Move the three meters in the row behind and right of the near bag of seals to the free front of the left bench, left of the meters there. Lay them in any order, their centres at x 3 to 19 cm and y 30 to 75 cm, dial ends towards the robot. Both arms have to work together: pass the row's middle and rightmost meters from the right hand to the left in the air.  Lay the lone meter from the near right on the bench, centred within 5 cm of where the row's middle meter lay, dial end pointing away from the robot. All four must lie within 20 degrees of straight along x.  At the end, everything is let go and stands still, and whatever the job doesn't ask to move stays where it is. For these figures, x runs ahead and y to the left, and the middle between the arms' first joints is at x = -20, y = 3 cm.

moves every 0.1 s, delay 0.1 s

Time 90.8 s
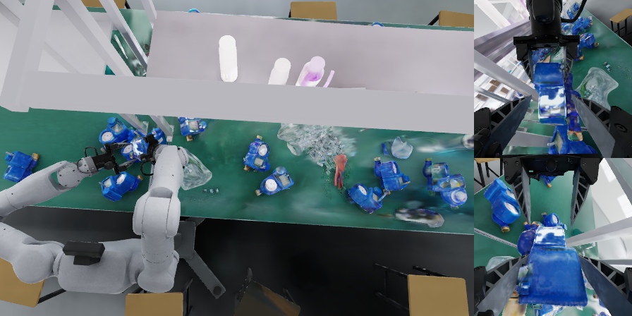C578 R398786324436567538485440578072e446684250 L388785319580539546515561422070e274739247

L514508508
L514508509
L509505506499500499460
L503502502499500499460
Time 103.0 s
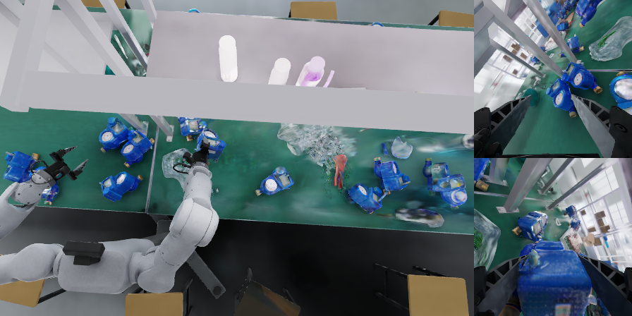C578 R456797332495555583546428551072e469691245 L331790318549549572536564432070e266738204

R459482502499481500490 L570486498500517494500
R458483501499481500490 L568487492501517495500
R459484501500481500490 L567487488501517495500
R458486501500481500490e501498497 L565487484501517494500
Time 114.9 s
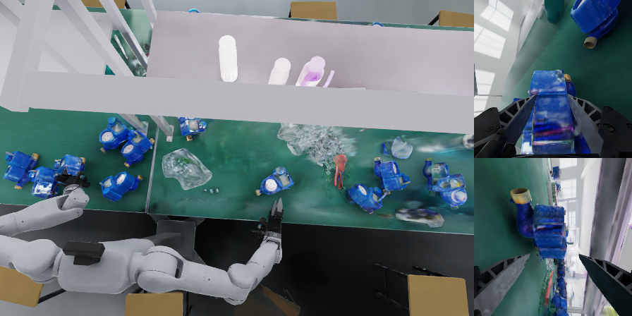C578 R550836270519510598511401508083e499763189 L296826304452557567564575482056e268748230

L498500499
hold
hold
hold
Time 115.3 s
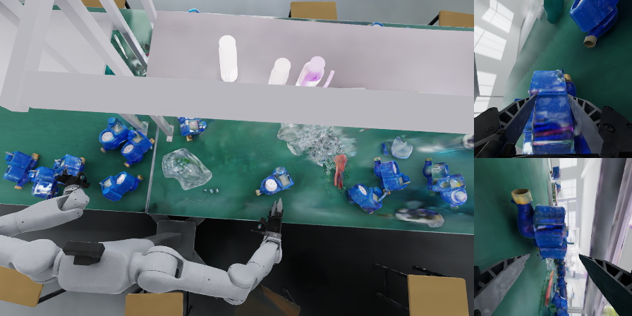C578 R550836270519510598511401508083e499763189 L296826304452556568562576482056e268748230

hold
R502502510500498500500 L500504501502503499490
R503503519500497501500 L500508502505506498490
R506500522501498500500 L499511499505506498490
R505500521 L499513496505506499490
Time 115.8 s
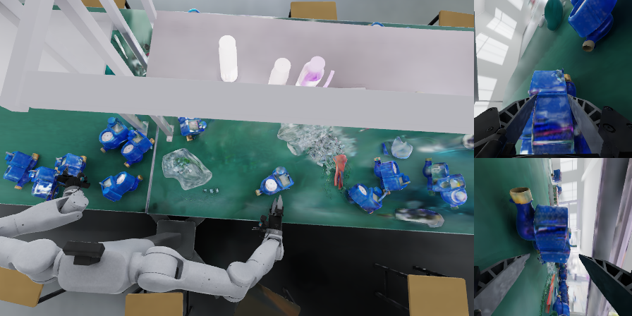C578 R550837274516511598511401510083e498766191 L296828305457552574562576482056e268748228

R505500518 L500512497505507498490
R503500517 L500513498504507498490
R503501516 L498512498503505499490
R503501516 L499511499502503499490
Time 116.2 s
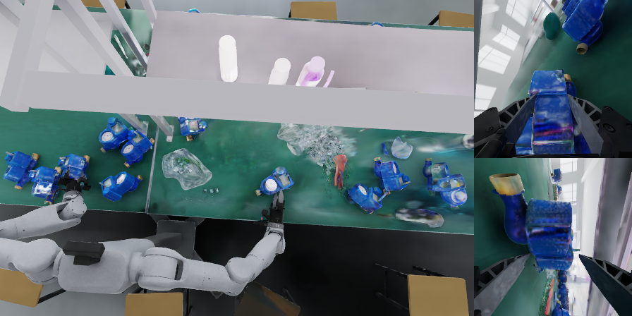C578 R551838281515511598511401509083e497771194 L296832305466547581562576482056e267748226

R503500516 L500511499
R503500517 L502510500
R502500510500500501460 L503506500
R501499504500500501460 L502503500
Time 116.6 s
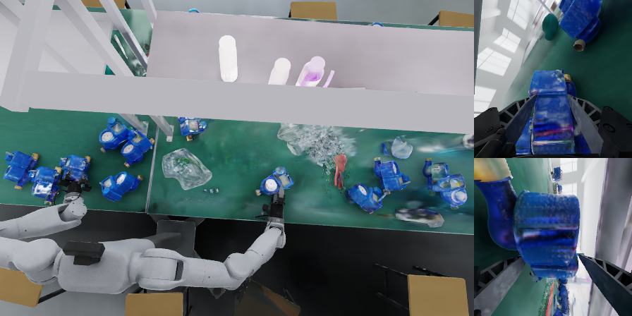C578 R552838287515511598511401509078e496774197 L296835304467546583562576482056e267749227

R501500500500500500460 L502503500
R501500500500500500460 L502503500
R502500500500501500460 L502503500
L502503499499500500516
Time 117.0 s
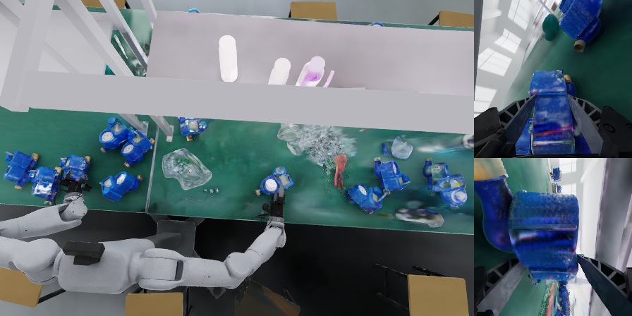C578 R552838287515511598512401509072e496774198 L296835305467545583562576483056e268750227

L501503499499500500516
L501503499499500500513
L500503498
L500502498
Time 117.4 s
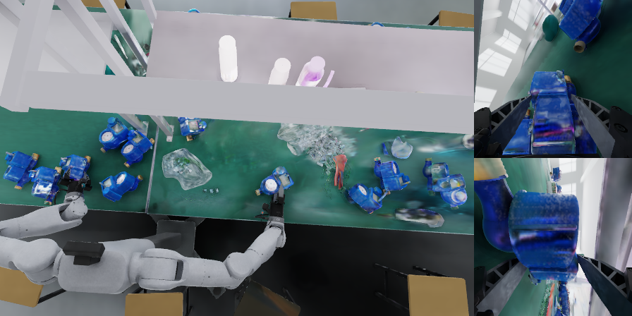C578 R552838287515511598512401509072e496774198 L296835305468545583562576483070e268750227

L500502498
L500501498
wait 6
R498492499 L505495496
R495484498 L511489492
R490479499499502501490 L514485493500501499500
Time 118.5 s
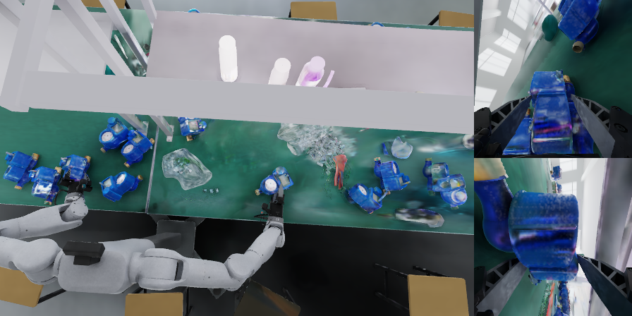C578 R551838287516512598512401510072e497771197 L298834304467546583562577482070e268749227

R488475503499505501490 L514482496500502499500
R481477508498508503490 L513474504500505500512
R476482510497510504490 L513469511501508500512
R470485513496511504490 L512463516502510500507
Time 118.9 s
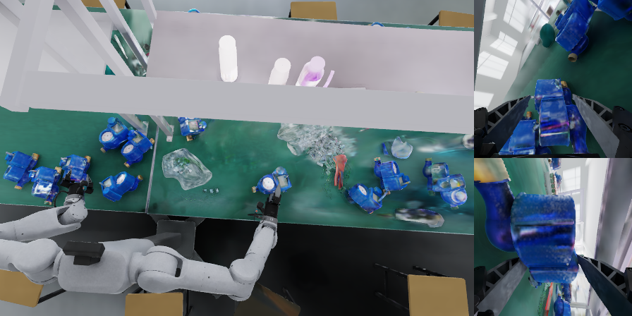C578 R547832286528517594518402512072e503754196 L304827302473547584561576477078e266746224

R468487514495512505490 L511461518501511500500
R466487516494512505490 L505473513502506500500
R465487517494511505490e496466541 L499488506
R467485520496512505490 L500498501
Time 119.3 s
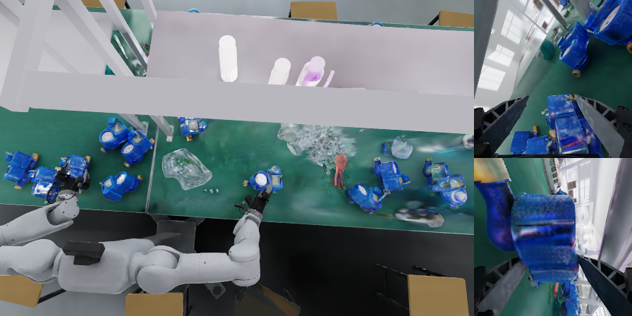C578 R536830288547529583529406517072e505736211 L308816307482546587558576471082e265741216

R469483522498513504490 L500498501
R469483523498513505490 L500498501
R469484524498514505490
R471485525499513505490
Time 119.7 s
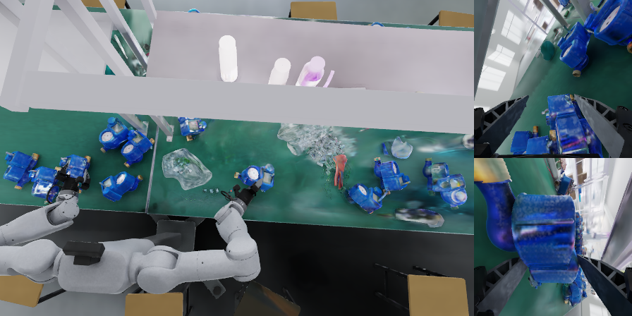C578 R525828293561541568539410519072e505732216 L308816308482546587558576471082e265741216

R482490517502508504490e499507508
R481494514499508503490e494495531
R476494518496512503490
R466487533498510503490
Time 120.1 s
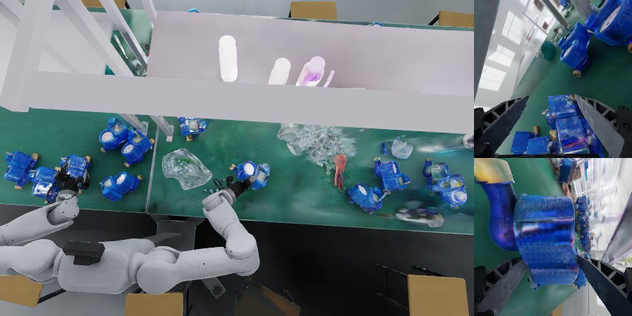C578 R517827296569549553549414515072e503735221 L308815308482546587558576471082e265741216

R466487536498510503490
R469489534497511502490
R469489538497510502490
R468489539498510502490
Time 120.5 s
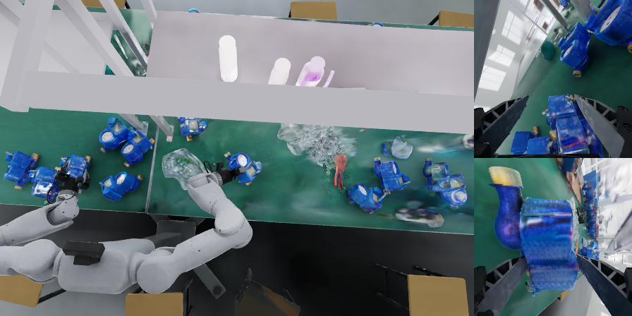C578 R505825306574558534558419511072e495733242 L308815308482546587558576471082e265741216

R469490542498511502490
R469492544498511502490e454493547
R469492545498511502490e448493544
R469490546498510502490
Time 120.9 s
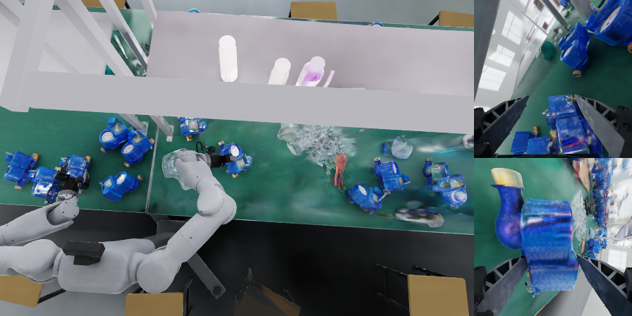C578 R492825318575565515565424505072e481732259 L308815308483546587558576471082e265741216

R482490533501505500490
R494493515
R502495504
R503494504e496495502
